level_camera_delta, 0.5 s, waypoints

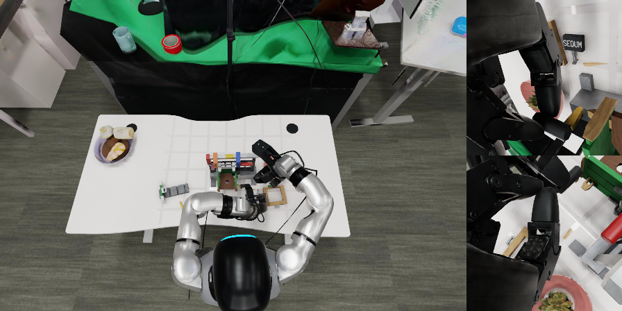R 72 888 307, -75 50 -43, 14 76 64, 0, tips -7 85 123, 3 94 122, -44 50 62. L 41 935 298, -8 10 99, -9 -99 10, 12, tips -14 -77 124, -11 -97 122, -52 -47 58. Camera 1077, -2 91 42, 100 2 0

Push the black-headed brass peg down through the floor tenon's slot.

R500500500500500501500t500500500i500500500 L494494512508500508488t500500500i500500500
